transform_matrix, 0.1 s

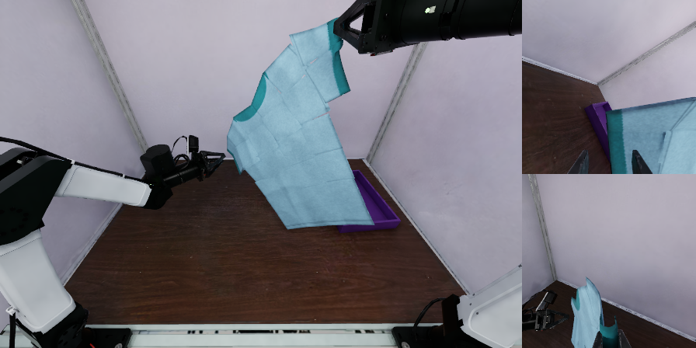R 278 -122 570, 86 50 -14, 51 -86 5, 11. L 441 135 219, 61 -79 0, -43 -34 84, 33. Camera -79 3 575, 78 0 -63, 0 -100 0
right matrix: 0.090 0.507 0.857 0.278 0.115 -0.860 0.496 -0.122 0.989 0.054 -0.136 0.570; gripper: 0.011
left matrix: 0.661 -0.434 0.612 0.441 0.510 -0.338 -0.791 0.135 0.550 0.835 -0.002 0.219; gripper: 0.033

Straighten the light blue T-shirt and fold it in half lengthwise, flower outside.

right gripper: 0.000
left matrix: 0.622 -0.392 0.678 0.438 0.606 -0.307 -0.734 0.128 0.495 0.867 0.046 0.217; gripper: 0.032
